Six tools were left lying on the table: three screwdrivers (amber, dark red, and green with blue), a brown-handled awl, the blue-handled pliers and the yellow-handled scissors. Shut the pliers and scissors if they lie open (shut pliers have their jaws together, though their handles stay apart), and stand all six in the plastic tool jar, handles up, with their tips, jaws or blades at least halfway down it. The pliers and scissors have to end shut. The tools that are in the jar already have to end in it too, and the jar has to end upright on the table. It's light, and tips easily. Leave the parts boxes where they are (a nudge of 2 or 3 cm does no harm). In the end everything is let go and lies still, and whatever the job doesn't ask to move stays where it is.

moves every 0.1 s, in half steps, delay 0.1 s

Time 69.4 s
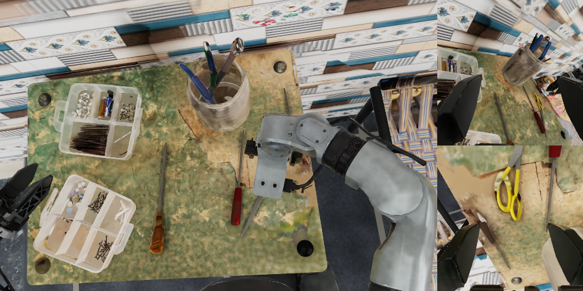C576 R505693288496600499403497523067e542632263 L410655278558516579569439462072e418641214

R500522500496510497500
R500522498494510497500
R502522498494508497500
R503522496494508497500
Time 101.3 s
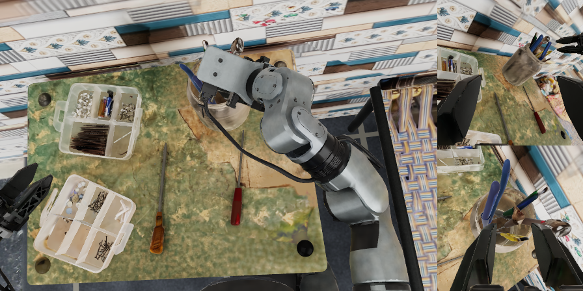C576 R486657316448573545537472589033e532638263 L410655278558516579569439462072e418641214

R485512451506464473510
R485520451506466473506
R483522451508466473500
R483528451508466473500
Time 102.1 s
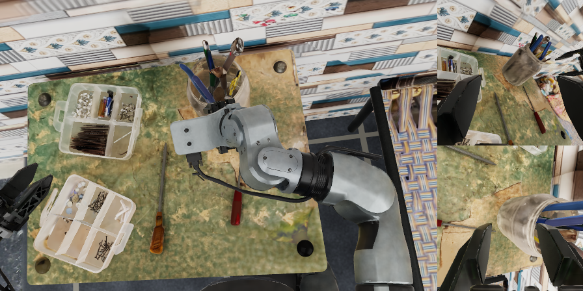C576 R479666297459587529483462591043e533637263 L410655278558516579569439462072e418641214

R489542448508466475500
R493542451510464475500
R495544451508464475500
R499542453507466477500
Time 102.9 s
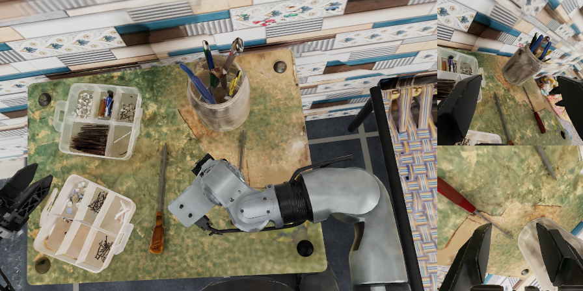C576 R476683278478595522434469568043e530638263 L410655278558516579569439462072e418641214

R513536464509466477500
R517534466507466477500
R517532468507464477500
R518528472509464477500
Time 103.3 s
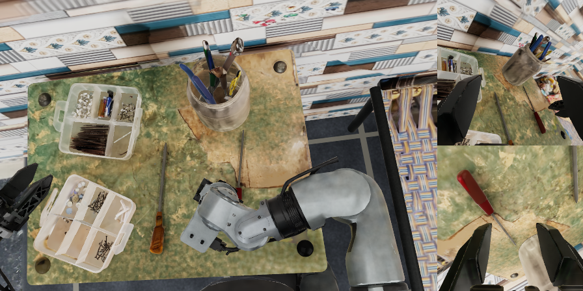C576 R479689270488597522415478548043e528638263 L410655278558516579569439462072e418641214

R518526476509468479500e484484498
R510516485506478487500e488484498
R512516488504482488500
R512516488502482486500
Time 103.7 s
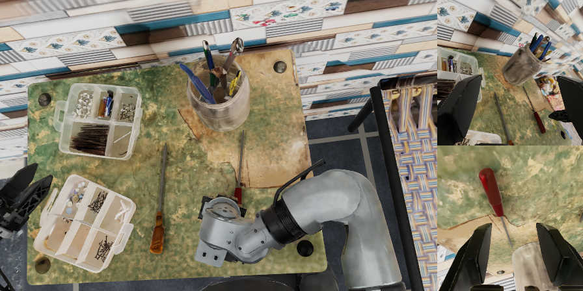C576 R482693266495596527405487529043e525635263 L410655278558516579569439462072e418641214

R510514489504480486500
R505508497503488492500
R502508500503490494500
R500508500503488494500
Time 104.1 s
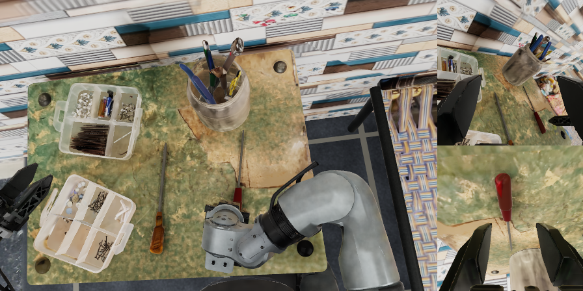C576 R484696263500596528402495519043e523634262 L410655278558516579569439462072e418641214

R502510500505486493500
R502510500505486493500
R502508502505490495500
R497502504
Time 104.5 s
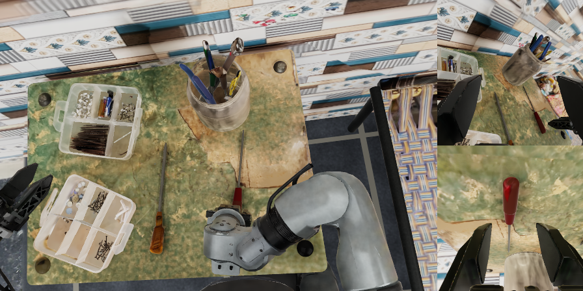C576 R485698262503595530400500509043e522634262 L410655278558516579569439462072e418641214

R495500505
R493498503
R493498505
R493498505
R495498503
R496498501
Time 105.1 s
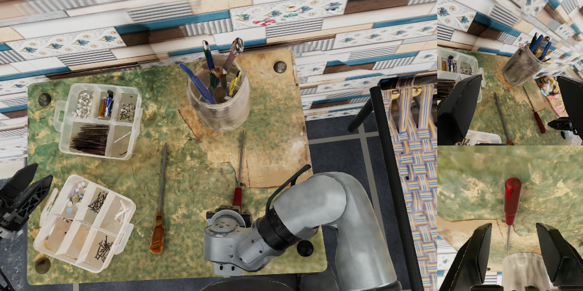C576 R485698262503595531400501507043e522634262 L410655278558516579569439462072e418641214

hold
hold
hold
hold
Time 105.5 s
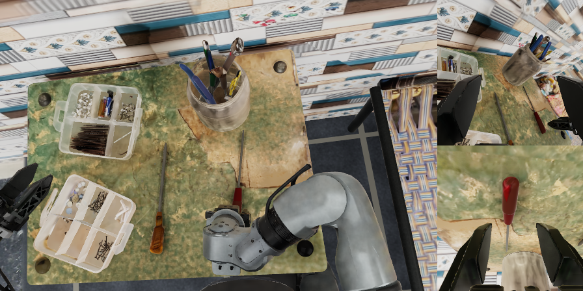C576 R484698263502595531400500507043e522635262 L410655278558516580569439462072e418641214

R503518496498502502500
R505534493
R505546491500504502500
R505546493
R504544501
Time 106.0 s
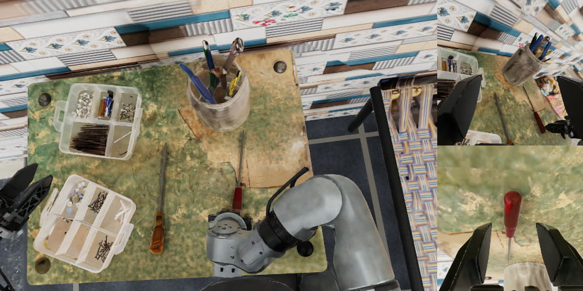C576 R485704261502596529400499509043e521639261 L410655278558516580569439462072e418641214

R503542507
R503532508
R503524505
R502514502
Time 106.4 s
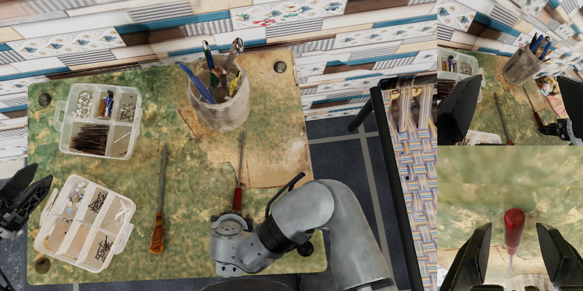C576 R485711261502596529401499511043e521643260 L410655278558516580569439462072e418641214

R502508500
R500504500500498498460
R500504500498498498460
R502502500500500500471
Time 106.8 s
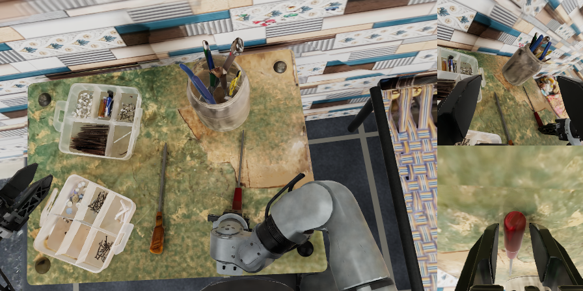C576 R485712261502595530401499510024e521644260 L410655278558516580569439462072e418641214

R502502498500500500481
R502502500500500500481
R504502501500500498481
R504484501
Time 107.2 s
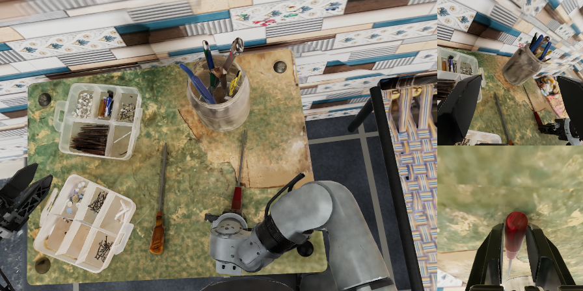C576 R485712262502595530401499510019e521644260 L410655278558516580569439462072e418641214

R504464499
R501452496495504503490
R495452493492508511490
R495456495489518521490
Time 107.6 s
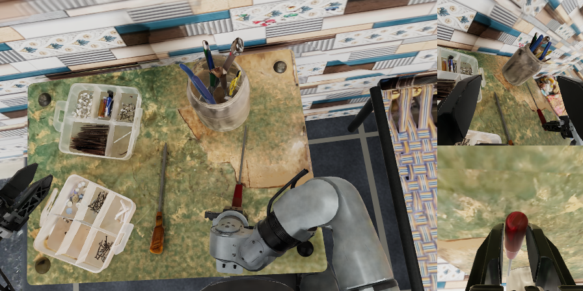C576 R486706263502595530401498512019e523641261 L410655278558516580569439462072e418641214

R492456497486522526490
R492452501485526532490
R490446503485526534490
R487438506485526534490
